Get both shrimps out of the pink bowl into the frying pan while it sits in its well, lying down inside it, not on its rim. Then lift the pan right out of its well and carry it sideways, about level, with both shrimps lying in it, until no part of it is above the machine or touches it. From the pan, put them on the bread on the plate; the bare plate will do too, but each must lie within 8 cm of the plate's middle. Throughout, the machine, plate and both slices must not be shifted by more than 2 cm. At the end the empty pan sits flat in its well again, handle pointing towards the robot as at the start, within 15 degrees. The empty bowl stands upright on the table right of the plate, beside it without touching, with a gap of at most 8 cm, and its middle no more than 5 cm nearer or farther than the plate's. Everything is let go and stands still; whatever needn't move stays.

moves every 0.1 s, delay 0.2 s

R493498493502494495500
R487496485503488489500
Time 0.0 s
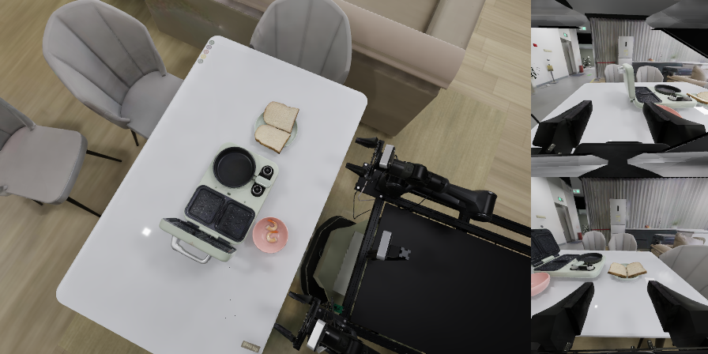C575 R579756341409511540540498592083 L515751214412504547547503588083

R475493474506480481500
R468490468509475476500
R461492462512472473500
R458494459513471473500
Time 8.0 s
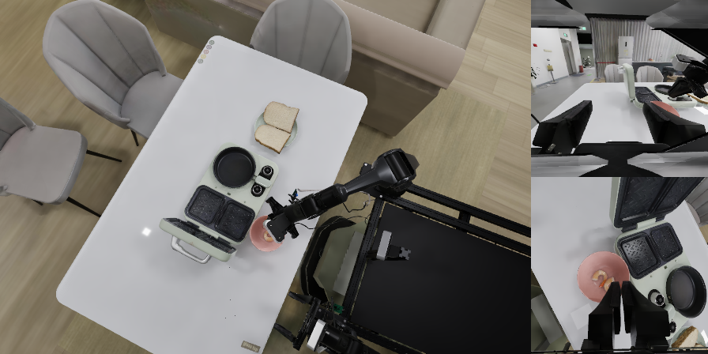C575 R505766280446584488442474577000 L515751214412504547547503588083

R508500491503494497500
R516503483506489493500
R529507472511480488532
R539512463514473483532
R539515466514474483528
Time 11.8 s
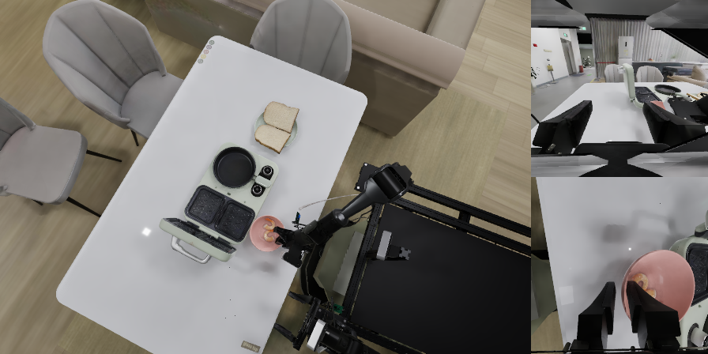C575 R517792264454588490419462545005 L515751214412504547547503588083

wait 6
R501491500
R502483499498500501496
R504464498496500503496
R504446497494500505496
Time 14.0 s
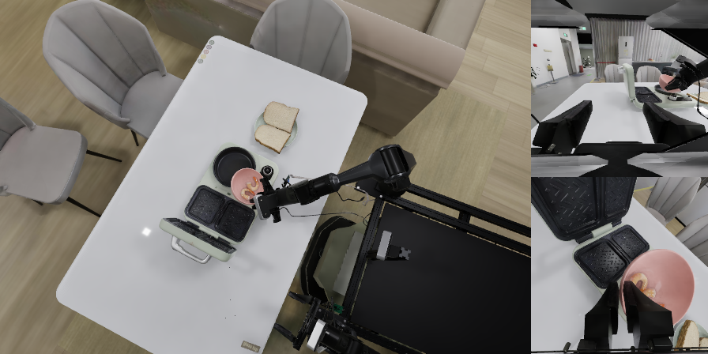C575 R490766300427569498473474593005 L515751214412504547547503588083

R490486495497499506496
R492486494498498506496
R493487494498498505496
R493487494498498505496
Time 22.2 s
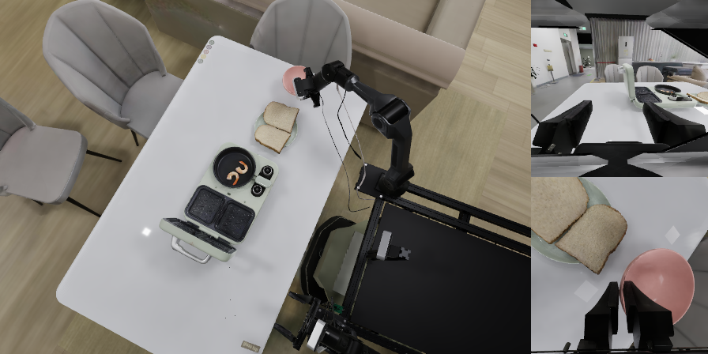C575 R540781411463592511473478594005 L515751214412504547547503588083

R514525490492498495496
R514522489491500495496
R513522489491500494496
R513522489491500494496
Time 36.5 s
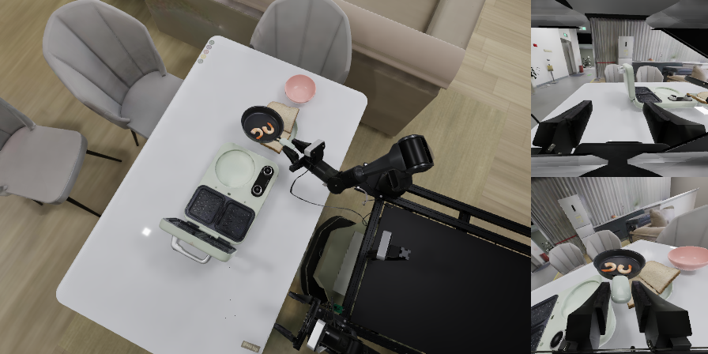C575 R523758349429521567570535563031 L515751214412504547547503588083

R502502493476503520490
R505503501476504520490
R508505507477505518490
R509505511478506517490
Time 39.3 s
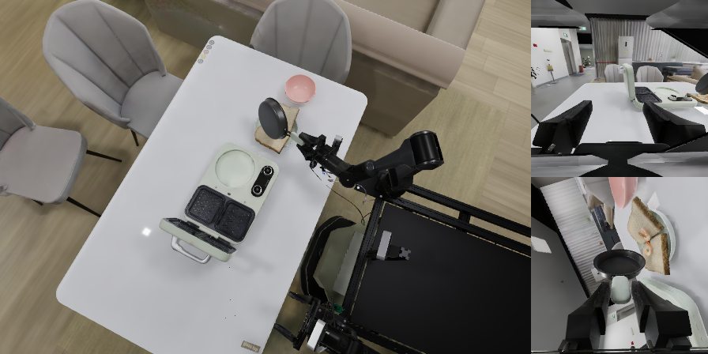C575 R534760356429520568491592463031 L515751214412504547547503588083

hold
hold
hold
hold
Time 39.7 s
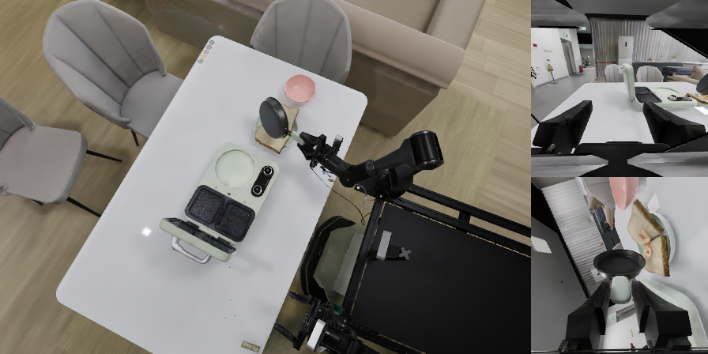C575 R535760356430520568491593463031 L515751214412504547547503588083

hold
hold
hold
hold
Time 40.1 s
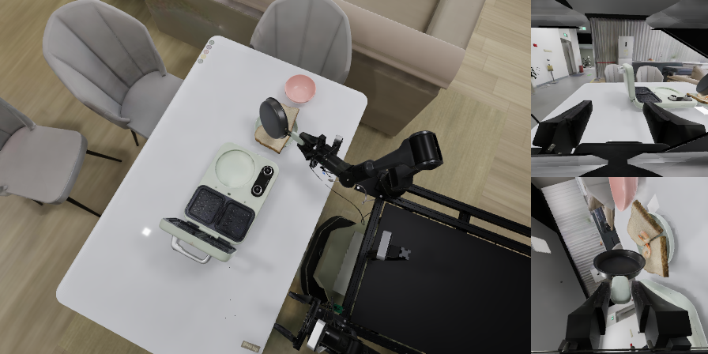C575 R534761356430521568492593464031 L515751214412504547547503588083

R496492497505498498490
R492484494511497496490
R485470487521494491490
R478458481528492488490
R474457474532489483490
R474460471534489481490
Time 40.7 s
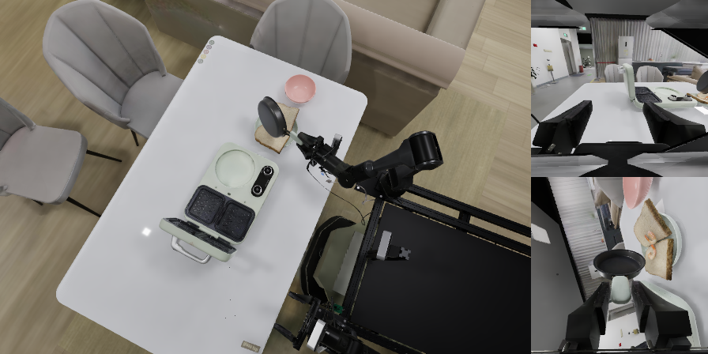C575 R532757355429517568501597477031 L515751214412504547547503588083

R474470469534489478490
R474477467533489477490
R474486466533489476490
R473493465532488474490
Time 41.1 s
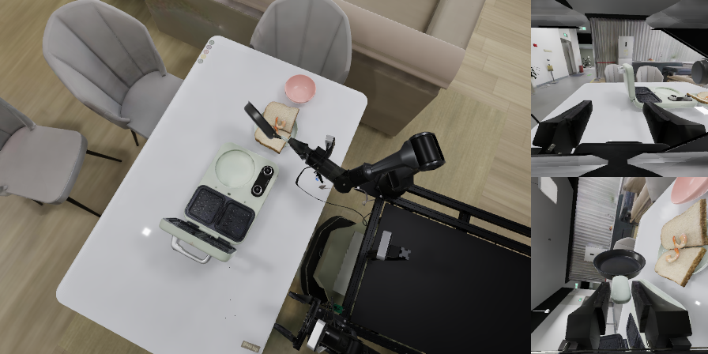C575 R523746346423509564528594520031 L515751214412504547547503588083

R473499465532487474490
R473502463532487474490
R473505462532486474490
R473506461532486474490
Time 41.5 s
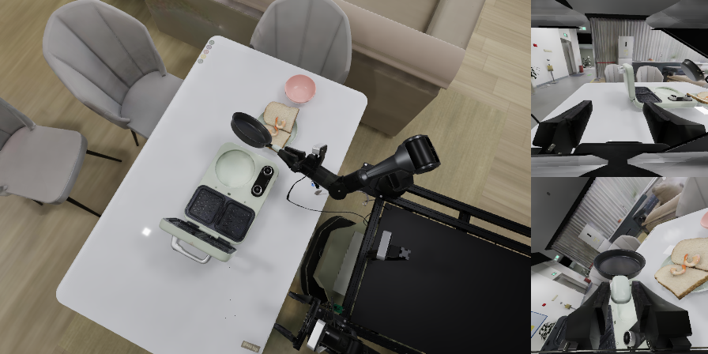C575 R516746338420510559547572551031 L515751214412504547547503588083

R473508461532486473490
R473509460533485473490
R476512464527487478490
R479514468521488483490
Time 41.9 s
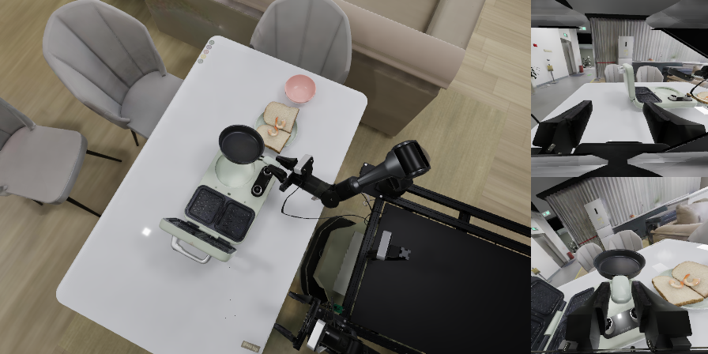C575 R507751328417517553556523579031 L515751214412504547547503588083

R486513477511491491490
R492511483503494497490
R495502488499495501490
R496494489498495503490
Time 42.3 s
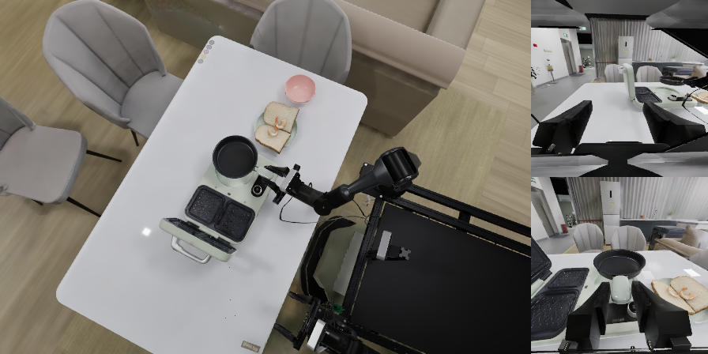C575 R503760322417522551552496585031 L515751214412504547547503588083

R497488490498496504490
R497488490497496504490
R498488491497497503490
R498488491497497503490
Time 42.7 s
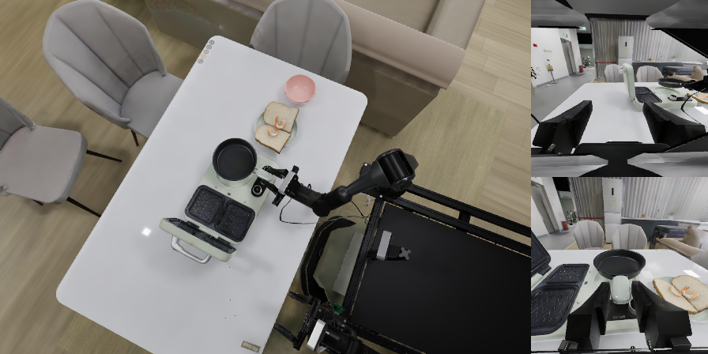C575 R503761322417522550551496586031 L515751214412504547547503588083

R498489492498497503490
R498489494498497503490
R498491496498498502490
R499495498
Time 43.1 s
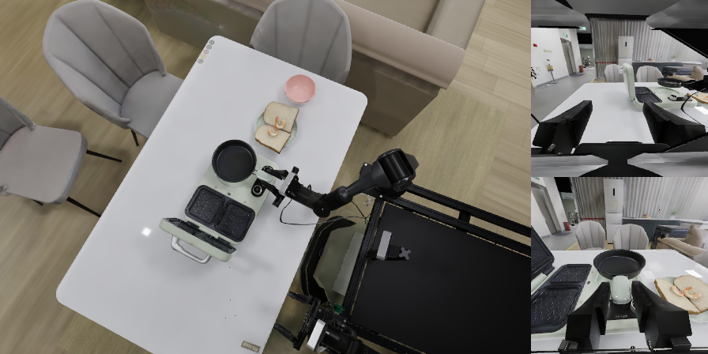C575 R503760320415521548549498587031 L515751214412504547547503588083

R500498499
hold
hold
hold
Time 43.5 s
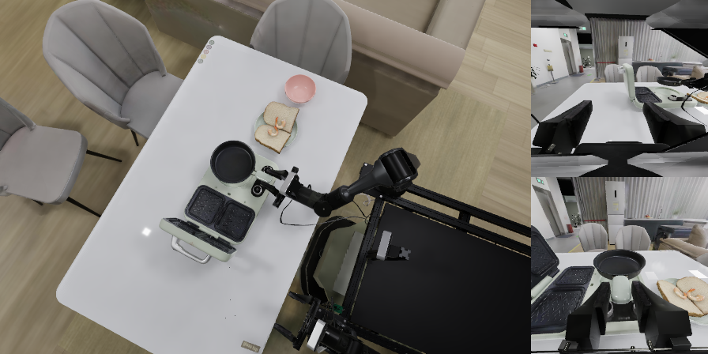C575 R502759319414521547548499588031 L515751214412504547547503588083

hold
R500509501
R500518501
R500526501
R500532502
R501533503
R502530503
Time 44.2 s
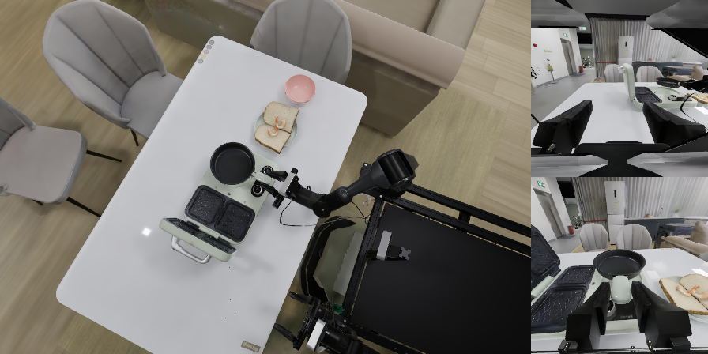C575 R502762319414521546548502588031 L515751214412504547547503588083

R503526504
R503523504503502500490
R503520505503502500490
R503519506502502500490
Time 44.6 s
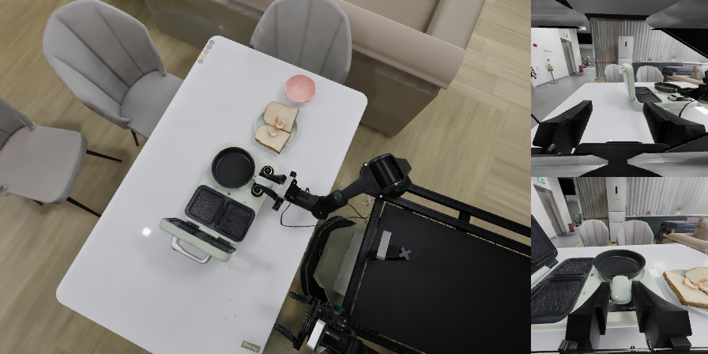C575 R502771318414522546547501588031 L515751214412504547547503588083

R504517506
R504517505502502498490
R505515504503501498490
R505514504503501497490
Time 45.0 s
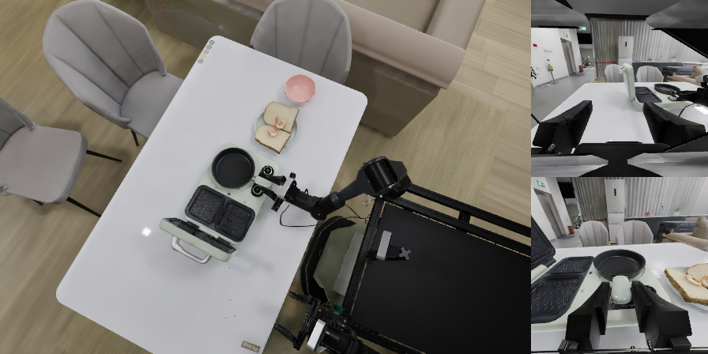C575 R501774318414520547548503588031 L515751214412504547547503588083

R504513505502501497490
R504512504502501497490
R504512504502501497490
R504512504502501496490
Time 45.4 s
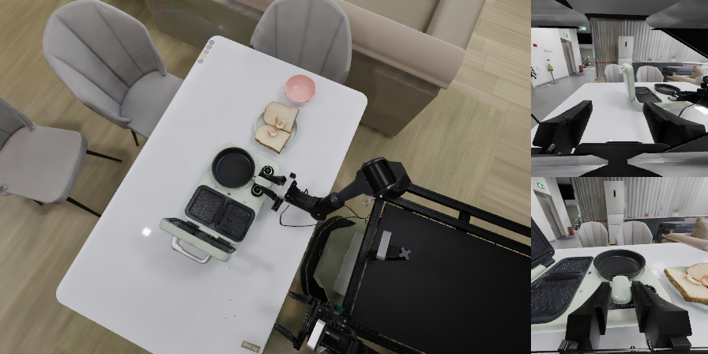C575 R501774319414519547548503587031 L515751214412504547547503588083

R504511503502500497490
R503508502502500497490
R502504501
R502504501
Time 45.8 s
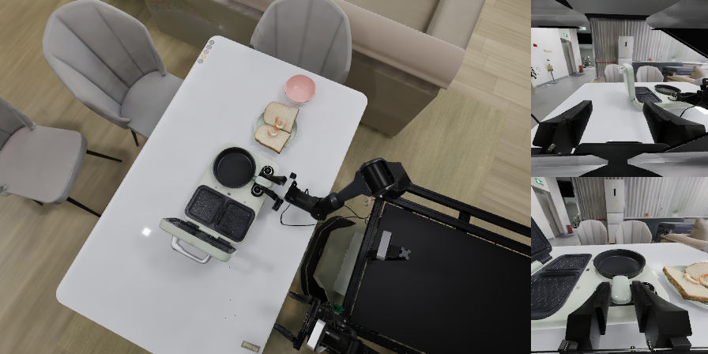C575 R502776319414520547549501587031 L515751214412504547547503588083

R502503501
R502504501
R501503501
R501503501
R501503501
R501503501
R501503501
R501503500
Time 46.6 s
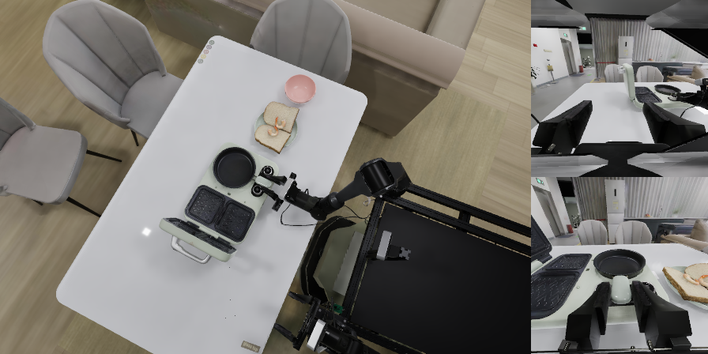C575 R502776319414520548548500588031 L515751214412504547547503588083

R501503500
R501502501
R501502501
R501502500
R501502500
R501502500
R501502501
R500502500499500499519
R500502500499500499519
R500501500499500500515
R498493499
R497490499499500504500
R497490499500500504500
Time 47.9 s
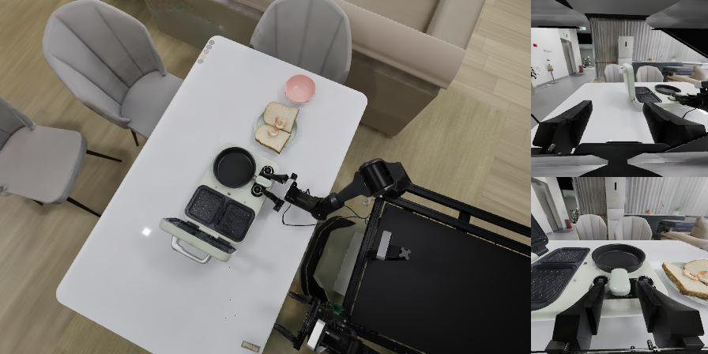C575 R503779319415523547548498588048 L515751214412504547547503588083

R497491500500500504500
R502487497499500502500
R507484494
R517479489499499500500
R526480485499499498500
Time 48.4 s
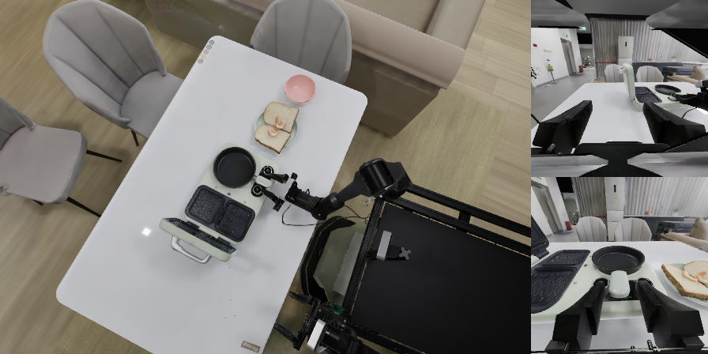C575 R504776319415521548549500587048 L515751214412504547547503588083

R532481483499498496500
R534482482499498496500
R532487484499498496500
R529491486499498496500
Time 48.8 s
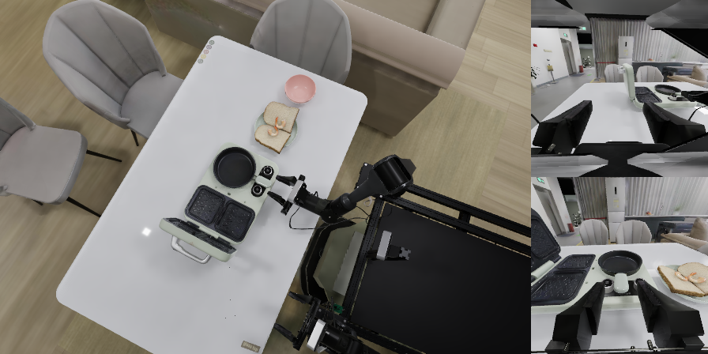C575 R511769314414522546547501588048 L515751214412504547547503588083

R519497492500498496500
R510501496501499497500
R504505498501499497500
R502506499501499498500
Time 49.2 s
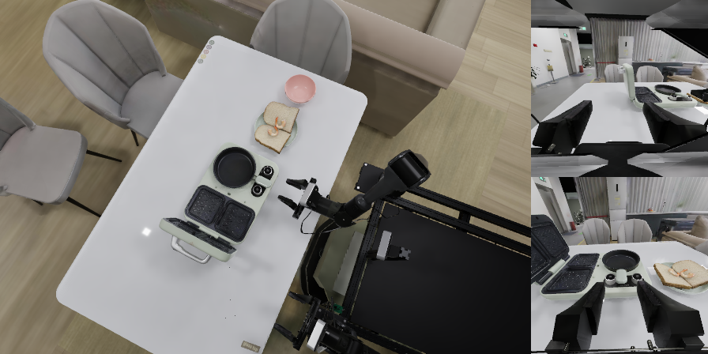C575 R519764310414525544546503589048 L515751214412504547547503588083

R502506499501499498500
R501505498502498498500
R501505498
R500504498
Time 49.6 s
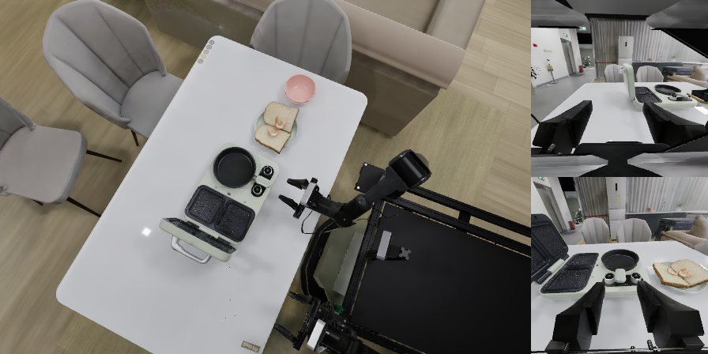C575 R519765310414525545547502588048 L515751214412504547547503588083

R500503498
R499502498
R499502498
R499502499
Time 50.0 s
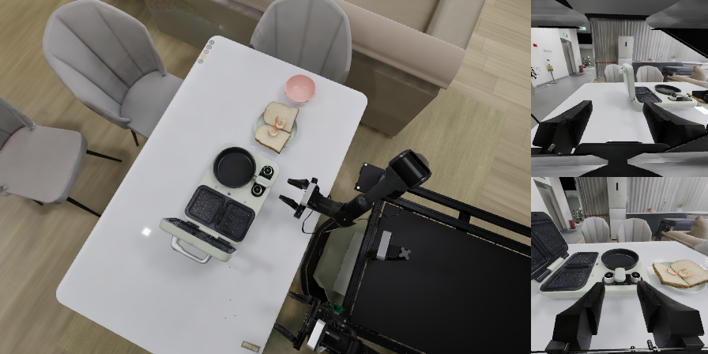C575 R520765310414526544546501589048 L515751214412504547547503588083

R500502499
hold
hold
hold
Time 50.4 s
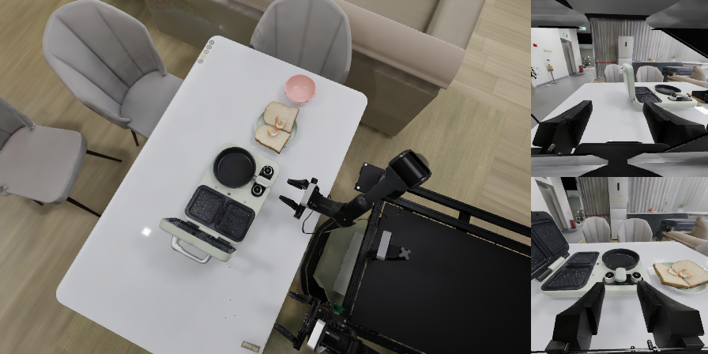C575 R520765310414526544545501589048 L515751214412504547547503588083

hold
hold
hold
hold
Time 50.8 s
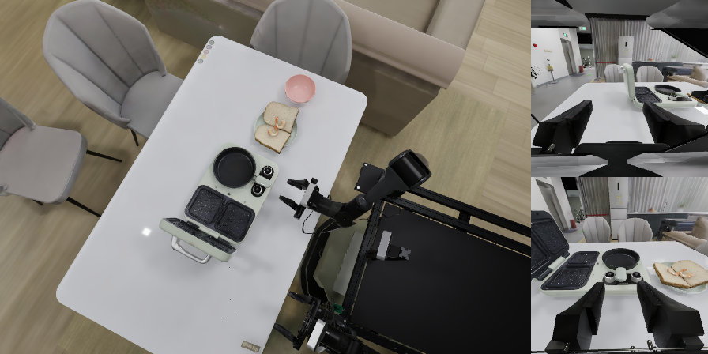C575 R520765310414526544545500589048 L515751214412504547547503588083

hold
hold
hold
hold
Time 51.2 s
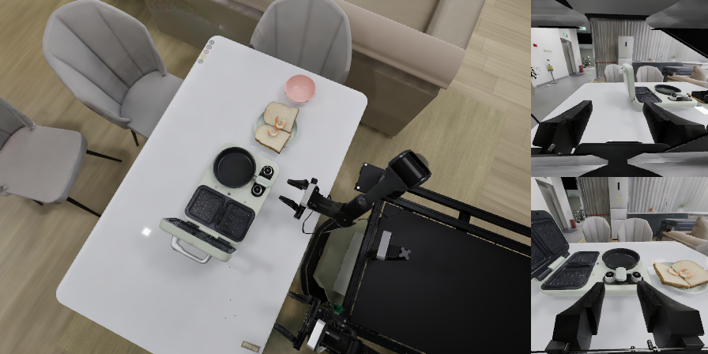C575 R520765310414526544545500589048 L515751214412504547547503588083

hold
hold
hold
hold
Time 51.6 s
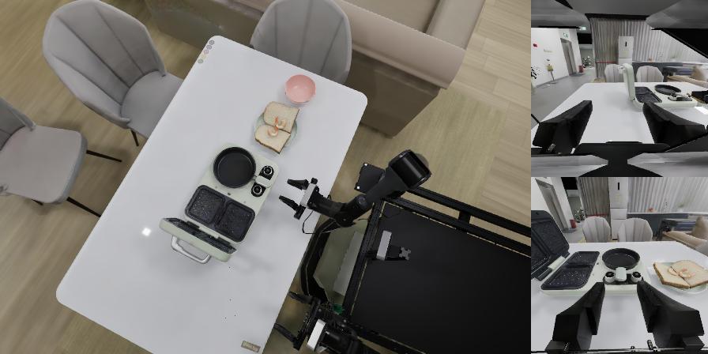C575 R520765310414526544545500589048 L515751214412504547547503588083

done
